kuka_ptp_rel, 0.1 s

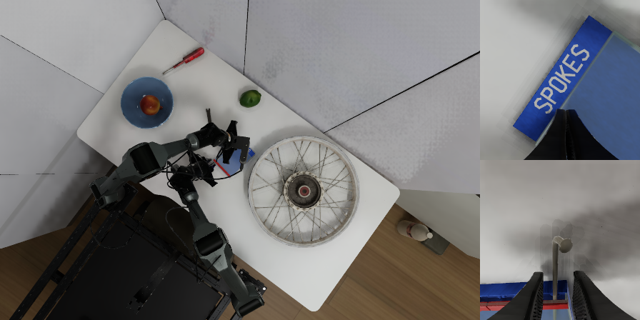R joints 63 145 -108 -32 60 -81, 294 92 19, 42 -15 -90, 29 96 -2, 19. L joints -27 131 -87 -22 36 55, 417 50 30, 16 -32 -94, -90 -43 -1, 0. Camera 319 -30 1371, 4 3 -100, 60 -80 0

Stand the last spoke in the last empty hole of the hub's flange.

R: PTP_REL {A1 0.07, A2 -0.01, A3 0.02, A4 0.00, A5 0.04, A6 0.08}
L: PTP_REL {A1 0.00, A2 0.04, A3 0.01, A4 -0.03, A5 -0.05, A6 0.03}
